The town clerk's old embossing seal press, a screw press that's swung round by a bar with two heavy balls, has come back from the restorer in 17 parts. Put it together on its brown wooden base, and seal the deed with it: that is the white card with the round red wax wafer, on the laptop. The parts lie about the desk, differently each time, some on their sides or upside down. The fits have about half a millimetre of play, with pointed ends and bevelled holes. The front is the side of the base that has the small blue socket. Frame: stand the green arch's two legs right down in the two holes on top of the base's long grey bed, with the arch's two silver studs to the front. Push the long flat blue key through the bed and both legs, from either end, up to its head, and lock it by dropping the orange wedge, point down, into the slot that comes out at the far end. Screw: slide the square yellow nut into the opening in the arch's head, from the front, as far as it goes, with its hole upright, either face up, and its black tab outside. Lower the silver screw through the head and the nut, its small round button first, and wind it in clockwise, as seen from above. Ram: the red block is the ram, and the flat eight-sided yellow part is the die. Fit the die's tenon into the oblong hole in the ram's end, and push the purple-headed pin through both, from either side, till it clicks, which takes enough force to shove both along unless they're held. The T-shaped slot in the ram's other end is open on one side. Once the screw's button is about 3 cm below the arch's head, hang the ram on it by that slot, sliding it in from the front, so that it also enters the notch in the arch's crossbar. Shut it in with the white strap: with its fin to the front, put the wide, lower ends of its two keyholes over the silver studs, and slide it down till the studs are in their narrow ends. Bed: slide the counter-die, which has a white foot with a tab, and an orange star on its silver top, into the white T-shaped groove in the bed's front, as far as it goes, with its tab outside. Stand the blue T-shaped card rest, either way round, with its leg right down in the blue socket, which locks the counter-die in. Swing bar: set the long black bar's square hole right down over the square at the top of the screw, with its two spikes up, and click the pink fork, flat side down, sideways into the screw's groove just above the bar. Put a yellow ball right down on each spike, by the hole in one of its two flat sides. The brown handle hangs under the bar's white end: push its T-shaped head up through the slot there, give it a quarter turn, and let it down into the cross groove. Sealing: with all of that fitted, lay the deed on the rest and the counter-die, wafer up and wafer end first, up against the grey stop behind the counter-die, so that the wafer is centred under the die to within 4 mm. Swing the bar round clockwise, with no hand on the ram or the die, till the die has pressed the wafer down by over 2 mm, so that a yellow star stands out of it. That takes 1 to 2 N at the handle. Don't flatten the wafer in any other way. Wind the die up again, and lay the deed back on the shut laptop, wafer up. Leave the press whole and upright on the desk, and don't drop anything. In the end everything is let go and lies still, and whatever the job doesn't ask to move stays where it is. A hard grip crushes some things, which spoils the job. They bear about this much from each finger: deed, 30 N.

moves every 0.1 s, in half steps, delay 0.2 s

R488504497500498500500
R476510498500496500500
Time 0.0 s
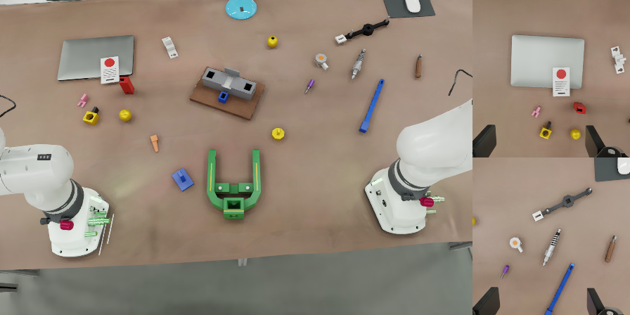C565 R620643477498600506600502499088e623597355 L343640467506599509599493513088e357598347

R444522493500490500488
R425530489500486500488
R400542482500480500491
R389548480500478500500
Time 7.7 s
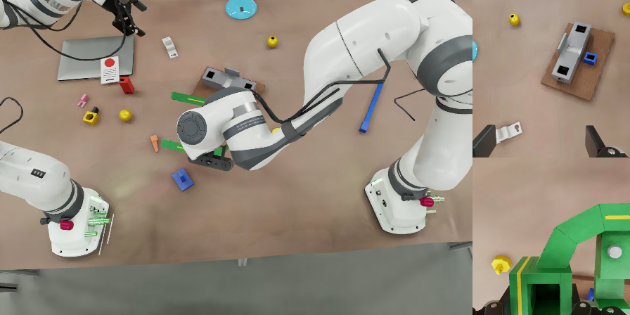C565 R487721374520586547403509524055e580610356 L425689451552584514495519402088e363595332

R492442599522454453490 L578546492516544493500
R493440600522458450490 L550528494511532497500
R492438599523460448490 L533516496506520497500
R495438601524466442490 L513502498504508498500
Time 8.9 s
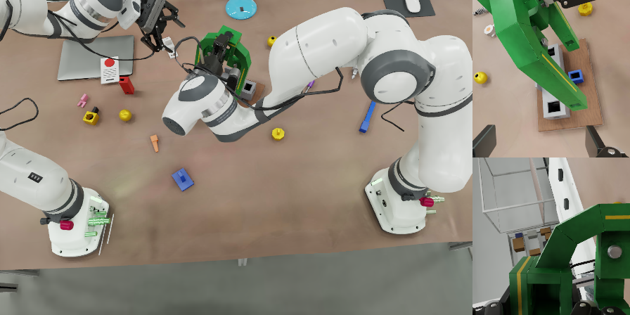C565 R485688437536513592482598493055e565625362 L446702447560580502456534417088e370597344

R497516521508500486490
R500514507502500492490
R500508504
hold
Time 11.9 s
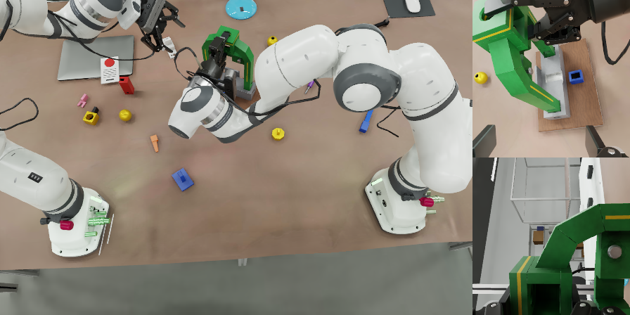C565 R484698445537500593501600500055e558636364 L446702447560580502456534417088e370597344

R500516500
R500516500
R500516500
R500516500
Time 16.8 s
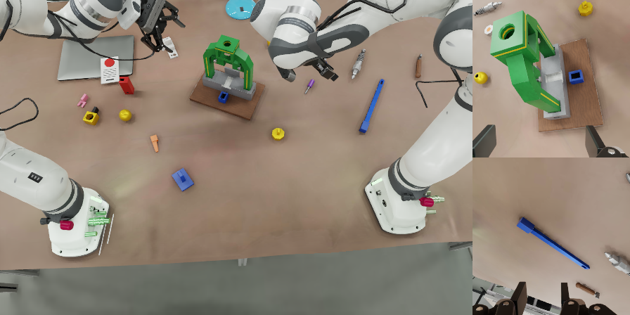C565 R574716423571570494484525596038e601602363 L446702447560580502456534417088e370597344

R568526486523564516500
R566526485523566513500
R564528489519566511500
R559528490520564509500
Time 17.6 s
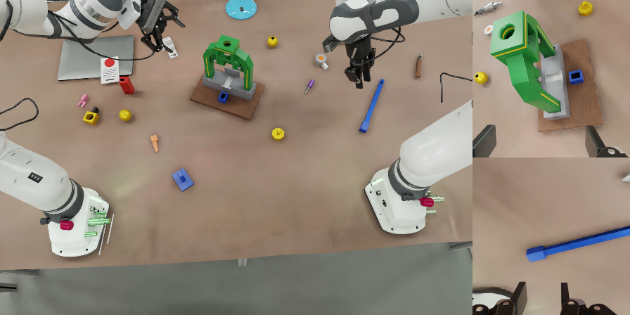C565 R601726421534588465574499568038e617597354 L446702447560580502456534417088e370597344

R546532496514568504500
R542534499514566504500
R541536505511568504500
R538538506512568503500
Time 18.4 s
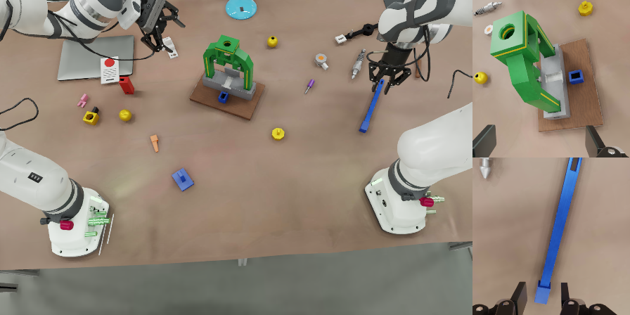C565 R619739423495595470597498476038e624596352 L446702447560580502456534417088e370597344

R500530493502514501500
R500522493
R499510495
R499504495
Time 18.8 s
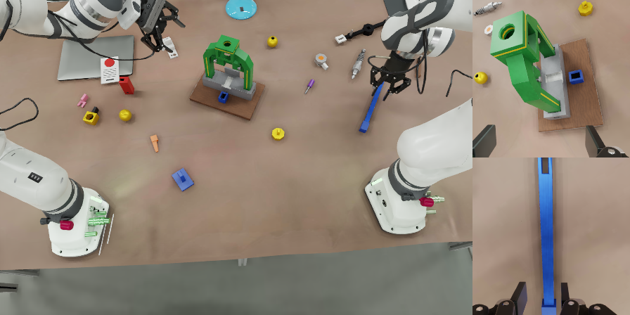C565 R622748423488596475589500455038e625597357 L446702447560580502456534417088e370597344

R499500495
R499500495
R499500495
R499500495
R498500496
hold
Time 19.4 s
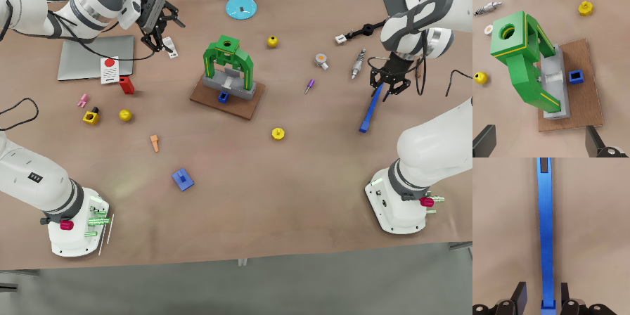C565 R622749423488596475589500455038e624598358 L446702447560580502456534417088e370597344

hold
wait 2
R499508497
R498514496
R496532491
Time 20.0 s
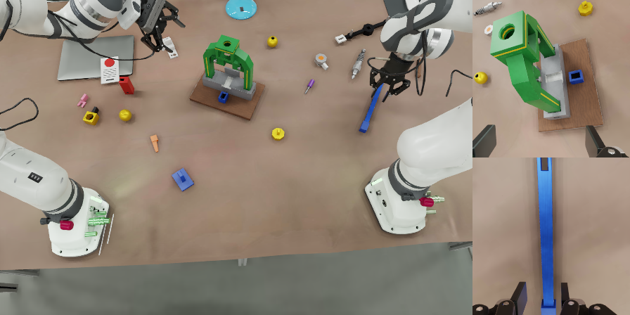C565 R622749422487596475589500455038e624598358 L446702447560580502456534417088e370597344

R494542490
R494548487
R492544491
R493538492
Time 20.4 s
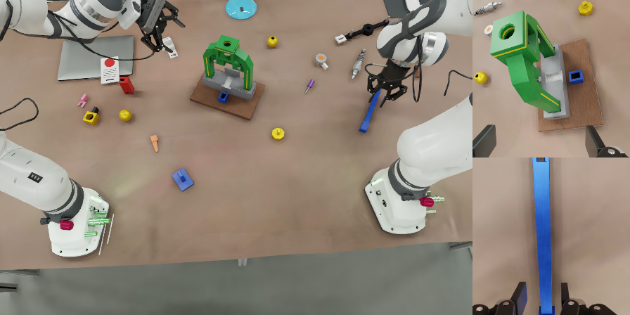C565 R621754420487596475589500455038e624598361 L446702447560580502456534417088e370597344

R495534493
R496524495
R497516498
R497506501500500500462
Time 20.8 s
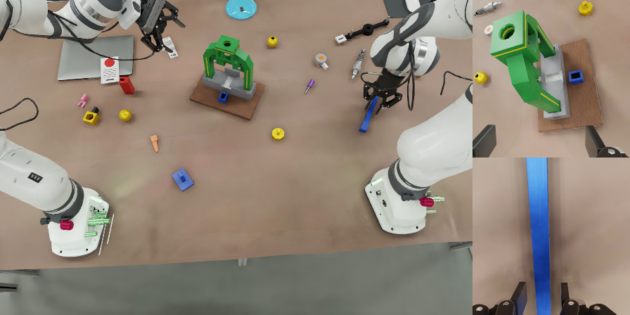C565 R620763418487596475589500455038e622601368 L446702447560580502456534417088e370597344

R500504500500500500462
R499502502500500500466
R499502502500500500475
R500502500500500500484
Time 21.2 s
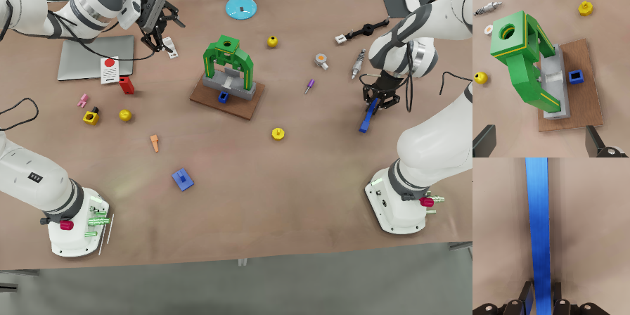C565 R620764418487596475589500455021e622601370 L446702447560580502456534417088e370597344

R500502500500500500484
R498496499500500500484 L503490495496500502500
R498488499 L509480489494498503500
R497470501 L516454477484496507460
R497454501499502502490 L520438465479494509460
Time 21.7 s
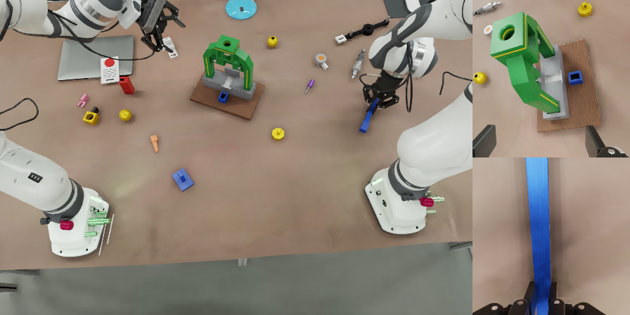C565 R620764418487596475589500455016e622601370 L447702447559580501457533416088e370597344

R485436505496508502490 L528414456471492514460
R474430508492512502490 L533404450468490516467
R448420518487520502490 L537398448467490518476
R429416526485526505490 L536398449466490515486
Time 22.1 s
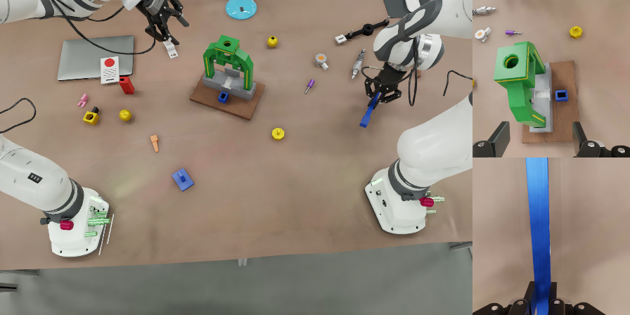C565 R617754419485596475587501451016e623598361 L453686439554584489460514410061e369596341

R410412529484530507490 L533402450466490515495
R406412527482534508490 L537402452465490517500
R400414521480534507490 L538400450465490517500
R398414517482534508490 L538400450466490515500
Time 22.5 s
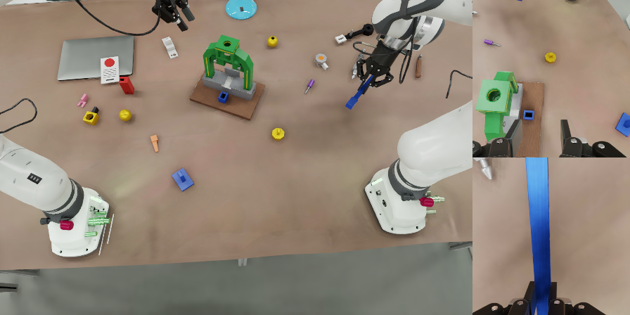C565 R604739424477592470578499437016e623597354 L460667429547584474466490406042e370597341

R397416510482534508490 L536414454471490514500
R397414503482534508490 L535428455474492513500
R396416496483532506490 L531460462481494510500
R395418490483532506490 L524482470486496504500
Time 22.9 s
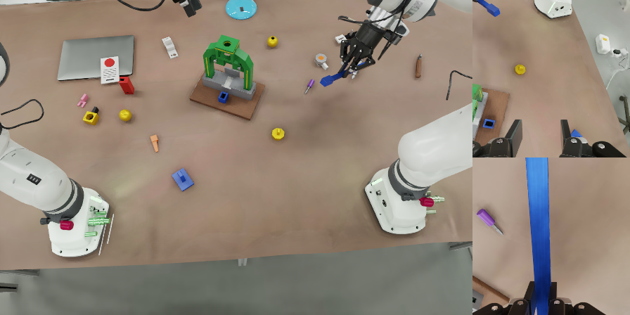C565 R579719428461585465556492418016e621596351 L468646416540580456477462410042e375599348

R395420481483532506490 L514502480493498500500
R396420480484532507490 L508506486
R398422473485532505490 L501504494
R397422466484530507490
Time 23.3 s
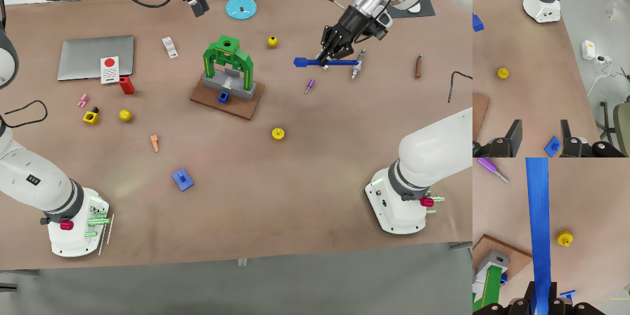C565 R559705426450579465538484409016e621596346 L473642411539577450480454414042e377600350

R398426460484530507490
R400428457485532505490
R404428450485532505490
R405426445485530505490
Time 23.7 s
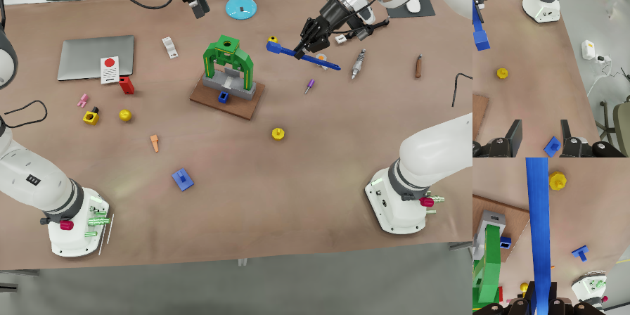C565 R534687419437572470514473405016e622596335 L473643411539577450480454414042e377600350

R409430441485530505490
R409432438485530505490
R414442437488526505490
R422452443490524506490
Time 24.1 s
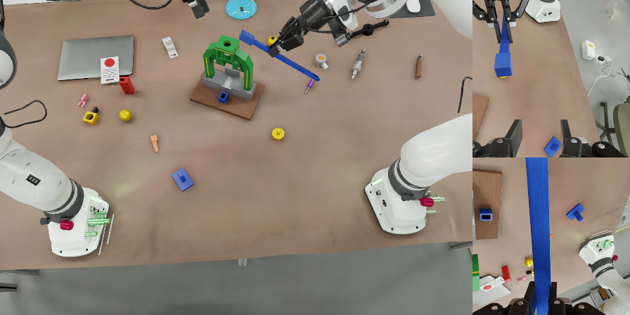C565 R516673409429567476496463407016e624597325 L473643410539577450480454413042e377600350

R436474459494518503490
R448488470495512501490
R467500486496506500490
R478502494
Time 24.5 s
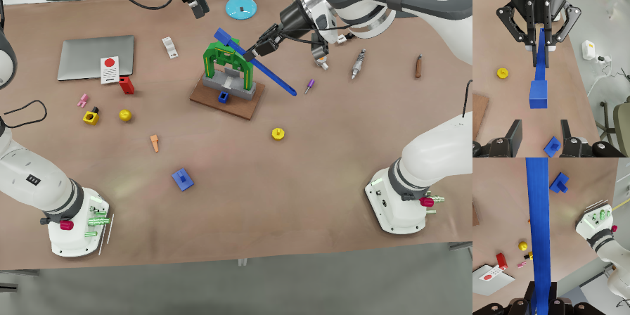C565 R498663396423562485481456412016e625598317 L473643410539577450480454413042e377600350

R493502500
R498496499
R500494500
R500496500
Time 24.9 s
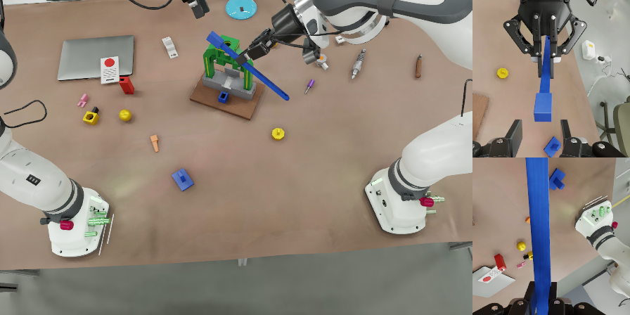C565 R494664395423562485480454413016e624598318 L473643410539577450480454413042e377600350

R500496500
R500496500
hold
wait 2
L504506498
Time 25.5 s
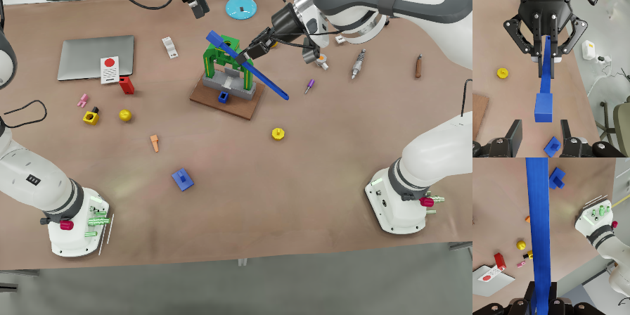C565 R494664395423562485480454413016e624598318 L473643410539577450480454413042e377600350

L507512492
L515526486
L519534479501500503500
L521538475
L520536477
L515530481
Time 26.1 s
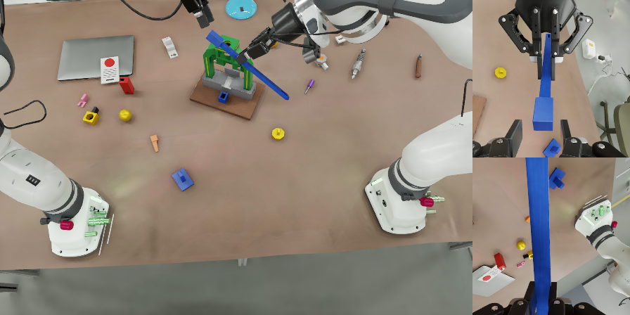C565 R494664395423562485480454413016e624598318 L476648407538578450480454414042e377600348

L514528483
L510518487
L507512492
L502502497499500497460
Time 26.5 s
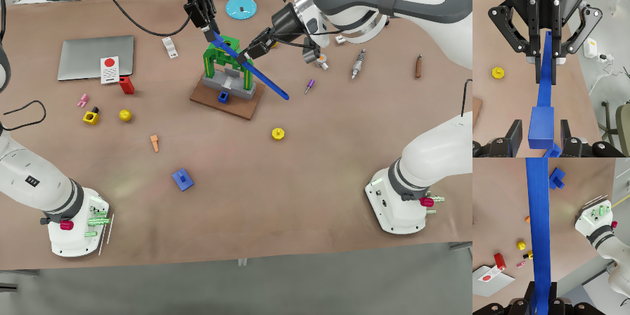C565 R494664395423562485480454413016e624598318 L479655403537578450481454413042e377599346

L503500499499500497460
L503500499500500500462
L500500500500502500471
L500500500500502500475
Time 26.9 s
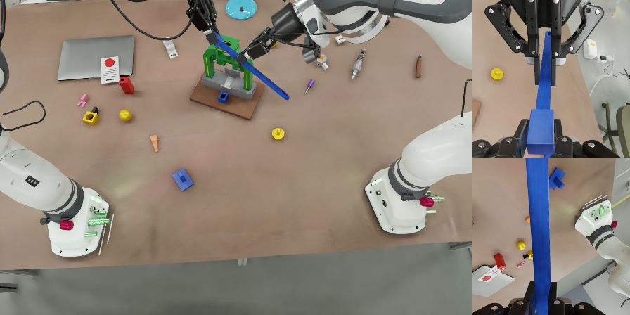C565 R494664395423562485480454413016e624598318 L480656402538578450481454413027e376599345

L500500500500502500475
R500500500500500500514 L500500500500500500475
R500498500500500500512
R504494500500500500512
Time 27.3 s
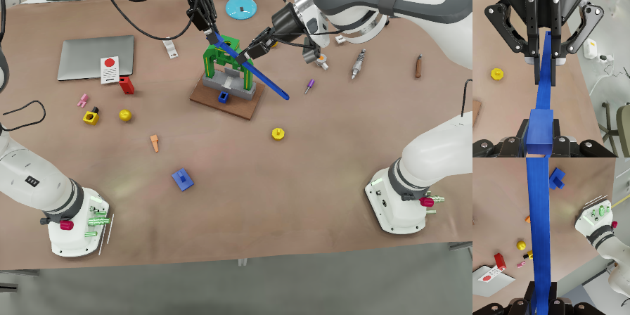C565 R494664395423562485480454413016e624598318 L480656402538578450480454413025e377599345

R511494502
R523486504
R531480506
R542472508
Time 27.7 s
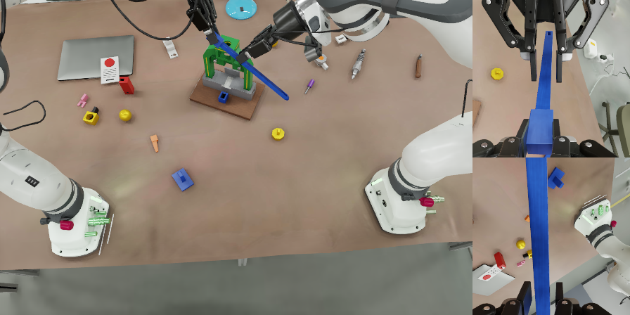C565 R495662395423562485480454413028e624598317 L480656402538578450480454413025e377599345

R548472509501498498500
R557484521506490497500 L495504497
R560494532509484496500 L489510496
R567518552514472492522 L466524492503500495490
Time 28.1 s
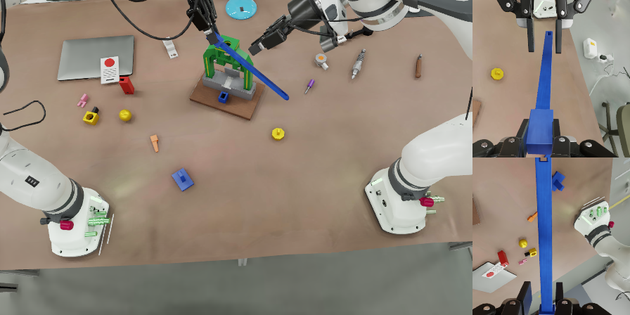C565 R502657396423562485481455413028e628600313 L480656402538578450480454413025e377599345

R573532562519462490522 L449536489504500489490
R580548574521456487519 L423556490507500483490
R583554576526452487510 L412568493509500480490
R585556572527450485500 L407582509510500478490
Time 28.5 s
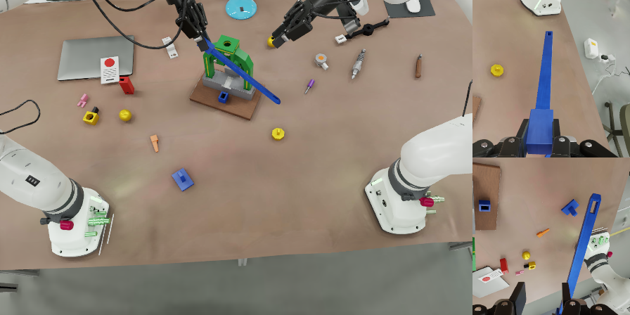C565 R519661408432569477500468405045e626598320 L472662401541577451478457413025e372597339

R588554571527450485500 L408586523508500477490
R592556569527452485500 L413588542508500479490
R593554567526452487500 L417588552509500480490
R596556562526450487500 L423586562508500482490
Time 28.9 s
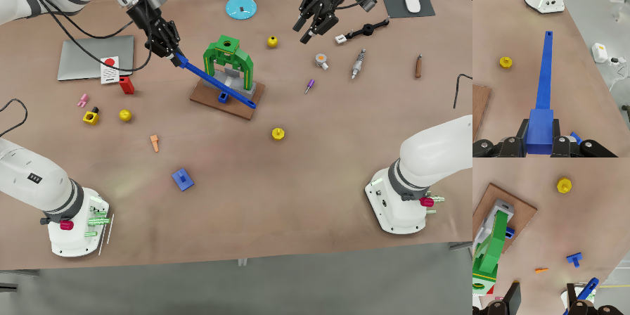C565 R538673423450581470533486407050e622596335 L452678404553573456472467410025e365595331

R599556561527450485500 L425588566507502483490
R601558558529452486500 L430586573507502483490
R600558555529452486500 L433584577507502483490
R603560550529450486500 L435580580506502485490
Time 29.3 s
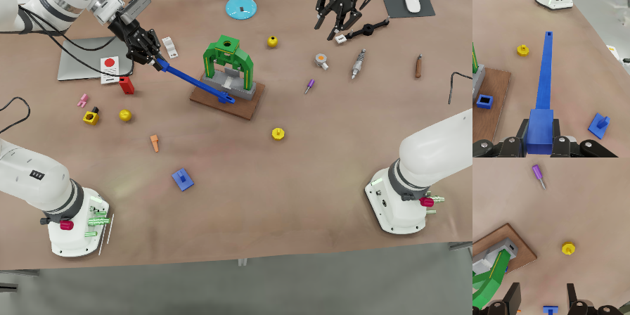C565 R557683435467590472562497421050e620596344 L437695415561568460468475409025e364596338

R603560550529450486500 L436582583506502485490
R605560546528450488500 L439578585506502485490
R608560541528450488500 L441578586504500486490
R608558537529452486500 L444576590504502486490
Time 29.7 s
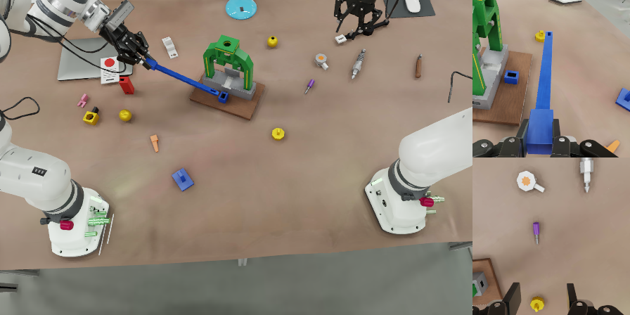C565 R579695446486597483586504450050e621596346 L422713432568563463465484408025e366602357

R606558533530452487500 L447578592505502487490
R591552527525458489500 L448578595504502489490
R579544523521464491500 L450574596504502489490
R550528517516474493500 L453572598503502488490
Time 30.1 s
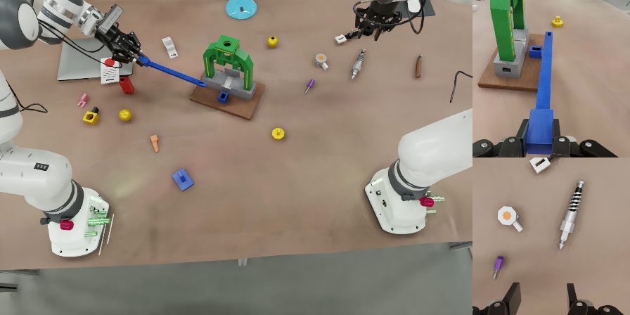C565 R604708455499600503599501489050e623596343 L408733453574557466464492407025e364619381

R532518509511484497500 L456572597503502488490
R512508503504494498500 L475562580503502490490
R503502502 L490552566502502492490
L511532536
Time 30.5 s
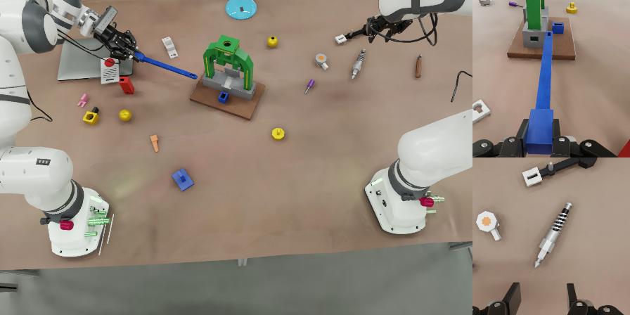C565 R615714458502599512600497506050e624596343 L398749472578553467463497407025e358641397

L521522519500500496490
L522508501
L518504497
L509502496
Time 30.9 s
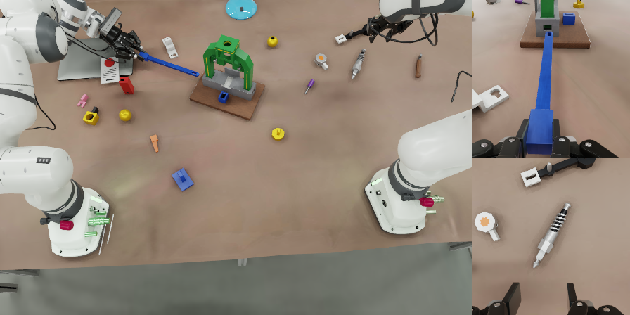C565 R615714458503599513600496506050e624596343 L399756479580550467462499408025e356654402

L504500498
hold
hold
L501496498
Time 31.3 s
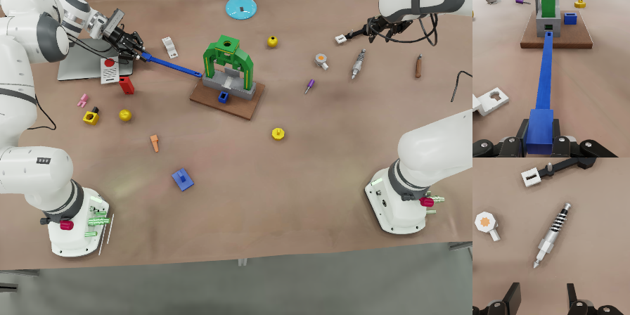C565 R615714458503599512600496506050e624596343 L402757479580550467462500407025e357654402

L506496497
L512496495
L514498496
L509500496500498500490
L509500496
L513500494
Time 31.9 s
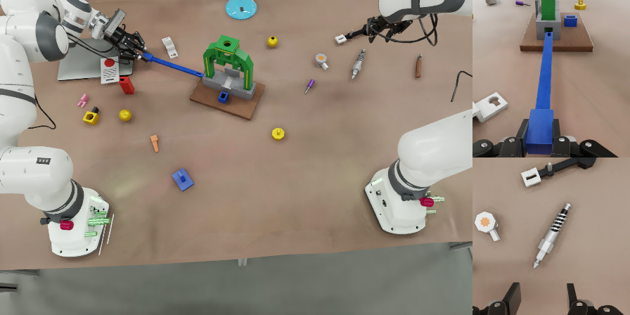C565 R615714458503599512600496506050e624596343 L404756478580550467462500407025e358652402

L512500495
L512500495
L510500494
L509500496
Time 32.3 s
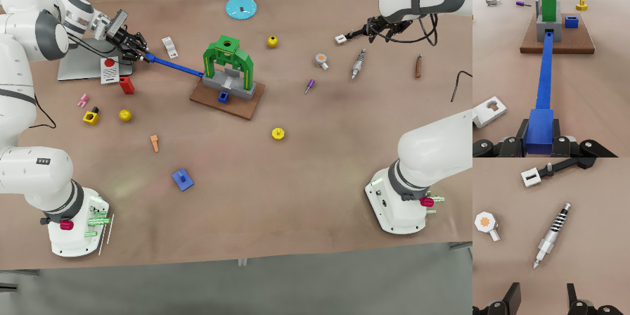C565 R615714458503599512600496506050e624596343 L406756477580550468463500407025e358651401

L511500497
L512500495
L512500495
L512502495
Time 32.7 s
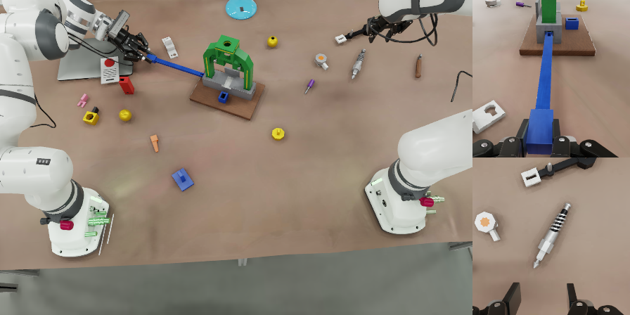C565 R615714458503599512600496506050e624596343 L408756476580550468463500407025e359650401

L512502495
L509500496
L510500494
L512500495
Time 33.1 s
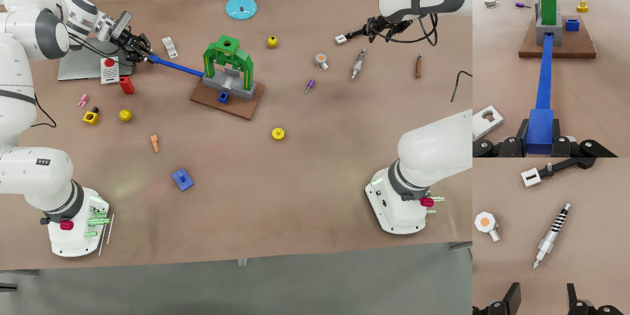C565 R615714458503599512600496506050e624596343 L410756475580550468463500407025e360649401

L512502495
L509500496
L506500497
L504500498
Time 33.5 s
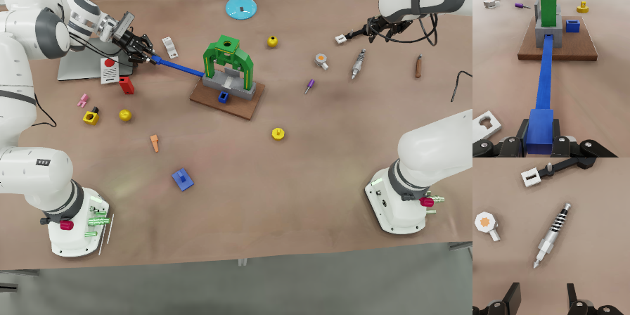C565 R615714458503599512600496506050e624596343 L412756474580550468463500407025e361648400

hold
hold
hold
L512500495
